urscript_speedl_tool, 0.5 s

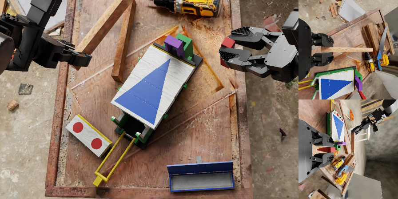R 64 686 362, -75 42 51, 56 0 83, 22. L -300 722 388, 25 91 34, 81 -1 -58, 21. Camera 849, -16 93 33, 99 17 0

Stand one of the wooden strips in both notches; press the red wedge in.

speedl(in_tool([0.000, 0.000, 0.000, 0.00, 0.00, 0.00]), a=5) # right
rq_move(237) # right
speedl(in_tool([-0.030, 0.012, -0.042, -0.30, 0.00, 0.62]), a=5) # left
rq_move(239) # left
